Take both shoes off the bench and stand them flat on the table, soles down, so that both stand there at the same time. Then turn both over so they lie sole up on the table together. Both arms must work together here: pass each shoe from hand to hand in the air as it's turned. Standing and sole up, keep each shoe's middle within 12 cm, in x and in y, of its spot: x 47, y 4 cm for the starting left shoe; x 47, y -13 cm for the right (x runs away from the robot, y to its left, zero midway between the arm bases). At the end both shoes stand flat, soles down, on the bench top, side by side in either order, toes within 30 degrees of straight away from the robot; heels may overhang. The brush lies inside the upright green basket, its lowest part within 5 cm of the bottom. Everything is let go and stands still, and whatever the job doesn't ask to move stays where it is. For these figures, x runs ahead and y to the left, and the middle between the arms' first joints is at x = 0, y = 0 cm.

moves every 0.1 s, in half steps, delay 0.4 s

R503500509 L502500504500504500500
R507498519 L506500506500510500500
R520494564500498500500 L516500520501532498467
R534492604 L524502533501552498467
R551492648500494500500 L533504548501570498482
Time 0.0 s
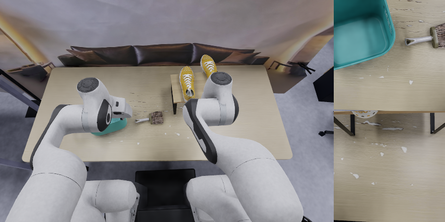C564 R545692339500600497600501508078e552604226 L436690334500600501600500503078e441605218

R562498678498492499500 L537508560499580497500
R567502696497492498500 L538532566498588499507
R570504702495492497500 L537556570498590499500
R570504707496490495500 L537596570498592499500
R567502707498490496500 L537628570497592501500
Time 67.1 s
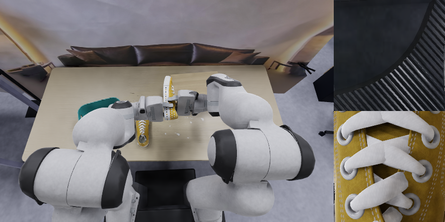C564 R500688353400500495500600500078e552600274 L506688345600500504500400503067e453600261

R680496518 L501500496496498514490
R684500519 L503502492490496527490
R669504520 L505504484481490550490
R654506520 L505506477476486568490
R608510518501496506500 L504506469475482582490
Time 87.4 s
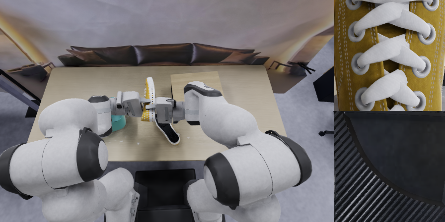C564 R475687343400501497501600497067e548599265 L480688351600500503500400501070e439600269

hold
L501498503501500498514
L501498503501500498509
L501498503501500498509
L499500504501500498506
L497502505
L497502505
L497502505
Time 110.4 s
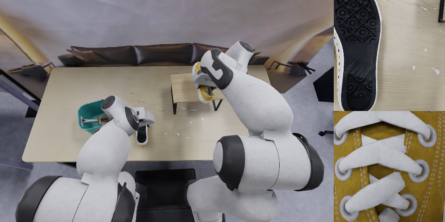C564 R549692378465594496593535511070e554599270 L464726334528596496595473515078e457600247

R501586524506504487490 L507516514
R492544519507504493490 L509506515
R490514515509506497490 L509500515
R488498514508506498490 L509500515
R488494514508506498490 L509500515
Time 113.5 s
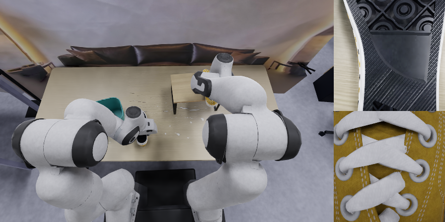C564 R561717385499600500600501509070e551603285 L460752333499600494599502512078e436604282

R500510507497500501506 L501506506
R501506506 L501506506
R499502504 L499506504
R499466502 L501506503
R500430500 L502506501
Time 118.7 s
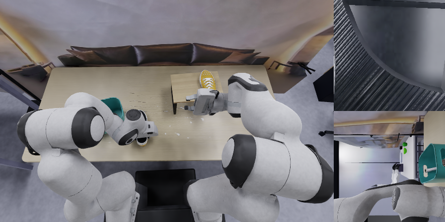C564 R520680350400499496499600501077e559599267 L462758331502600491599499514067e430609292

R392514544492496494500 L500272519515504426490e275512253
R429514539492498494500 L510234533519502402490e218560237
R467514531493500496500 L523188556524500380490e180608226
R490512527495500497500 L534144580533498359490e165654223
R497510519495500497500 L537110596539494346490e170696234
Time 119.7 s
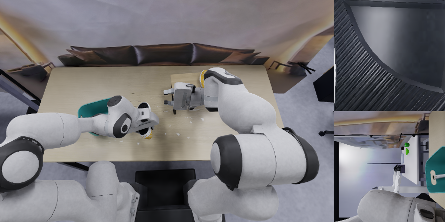C564 R495680357400498496498600500077e553599271 L472725336545589489589458517067e396614265

R496506507 L564438509515510390490
R498502503 L561470509510508408490
L548480508508504438490
L533482505506502458490e490574537
R502496497 L519486503505500477490e498526521
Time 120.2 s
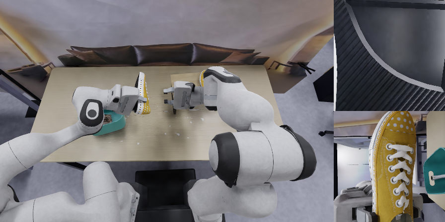C564 R495681359400499496500600498077e553600273 L473683350594534506533406505067e364649248

R502498497 L514494500504498491490
R501498496 L516502498
R501498496 L517504497
R501498496 L517504497
R501498496 L515506496
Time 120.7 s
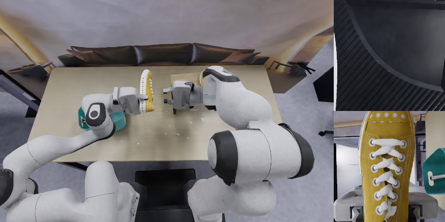C564 R495681360400500496500600498077e552600274 L478680351600501503501400502067e358674255

R501498496 L511506495
R501498496 L505504496
R501498496
R501498496
R501498496 L496500499
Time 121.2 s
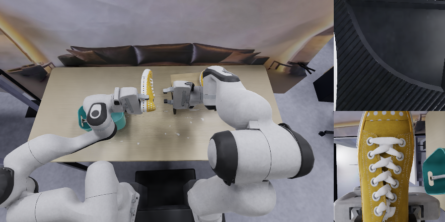C564 R495681360400500496500600498077e552600274 L480680351600499504499400501067e358673256

R501498496 L496498499
R501498496 L496498499
L496498499
hold
hold
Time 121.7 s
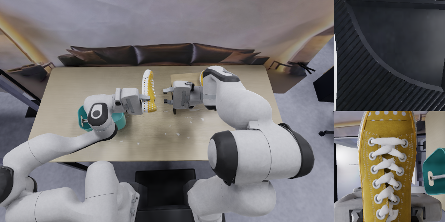C564 R495681360400500496500600498077e552600274 L481680351600501504501400501067e358672257

hold
hold
hold
R489498502497500501500
R478496505494500501500
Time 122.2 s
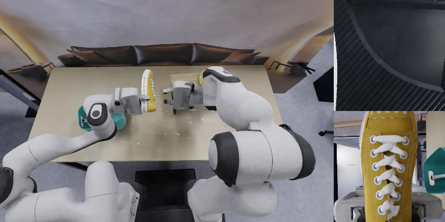C564 R495681359400499496500600498077e552600273 L480680351600501504501400501067e358672256

R447496504
R420498502
R405500499
R400502499
R416502500
R435502505
R458502508
R475502512
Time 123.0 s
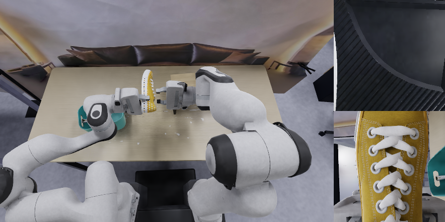C564 R485680359400498496498600497077e550600273 L480680351600501504501400501067e358672256

R484502513
R488502514
R488502514
R488502514
R488502514
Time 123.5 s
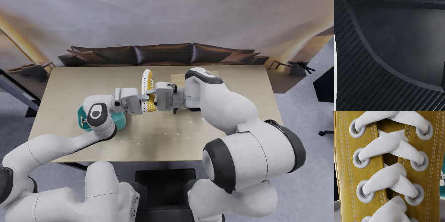C564 R476680357400498496498600496077e548600273 L480680351600500504500400501067e358672256

R490504512
R492506509
R496508507
R498506506
R501504503
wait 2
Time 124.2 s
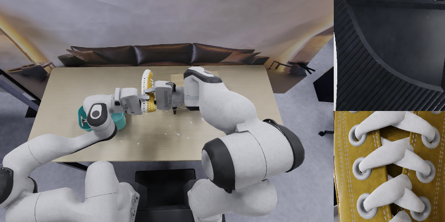C564 R474679358400499496499600496077e548600273 L480680351600500504500400501067e358672256

R503496499
R501496498
R502496497
R501496496
R502496497
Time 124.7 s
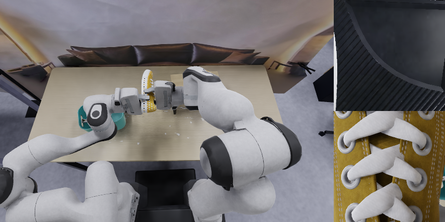C564 R474681359400499496500600495077e547600274 L480680351600500504500400501067e358672256

R502498497
R502498497
R502498497
R501498496
R501498496
R502498497
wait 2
R501498498500500500460
R501500498500500500460
R502502497500500500460
R502502497500500500460
R502502497500500500460
R502502497
R502502497
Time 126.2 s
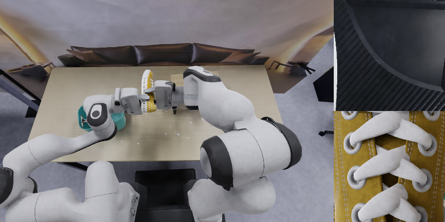C564 R474680359400499496499600495070e547600274 L480680351600500504500400501067e358672256

R501502498
R501502498
L499500502500500500514
L501500503500500500512
L501500503500500500512
L502500501500500500505
R499492504 L503502499
R498490506
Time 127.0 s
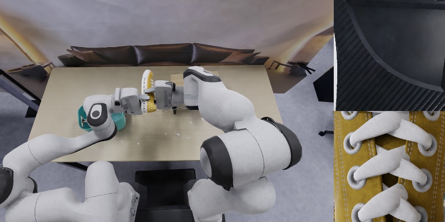C564 R474680359400499496499600495070e547600274 L480680351600500504500400501070e358672256

R498492506
R498492506
R498492506
R498494506
R498496503
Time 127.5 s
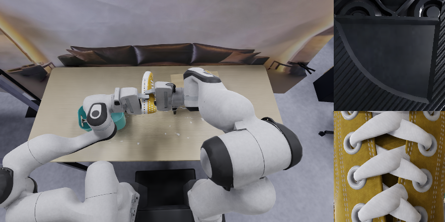C564 R474681358400499496499600494070e547600274 L480680351600500504500400501077e358672256

L496502499
L491502499
L452502497
L414502496
R500502500 L363502493e507462387
R502502501501500496490 L328506492e517454370
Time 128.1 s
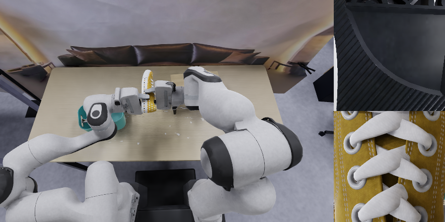C564 R474680359400498496499600496070e548600274 L480680351600500504500400501077e358672255

R521504509502498479490 L352510491
R538506518503498463490 L395512493
R566504531503498442490 L450512496
R585496542502500427490 L489510498
R598490548504502418490 L504510501e505462511
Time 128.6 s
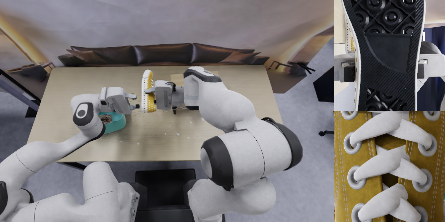C564 R474680359400499496499600496070e548600274 L462679351600499503499400500077e359671244

R601488550504502414490 L504508501e505460511
R599492549504504414490 L502508501
R597496550504504411490 L499508502
R593502552504504411490 L497506501
R593504555504504411490 L499504502
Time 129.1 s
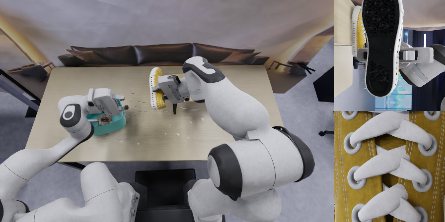C564 R488683365408538494538592501070e551599268 L453679350600499504499400501077e360668235

R594524557505504412490
R596544558505506412490
R593596559506506415490
R589642561506506418490 L500494500
R566666556504504436490 L500496500
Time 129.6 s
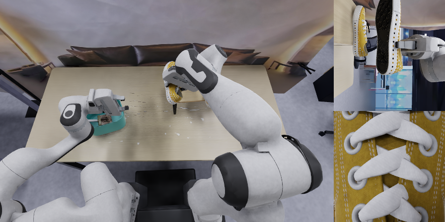C564 R508683373443582495582557506070e552598264 L453681350600500504500400501077e361664236

R545674544503504452490
R522638529502504472490
R510600518501504484490 Le502496501
R501552513503504492490 Le502496501
R501522510505504496490
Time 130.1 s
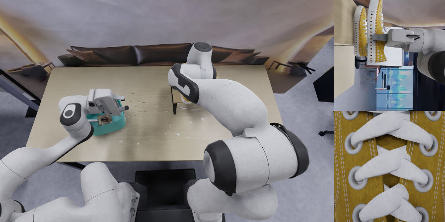C564 R526700381490599499599510507070e549600272 L453681350600501504501400501077e361663236

R499506509505504496490
R500504507505504496490
R498504506505504496490
R498504506504504498490
R498504503
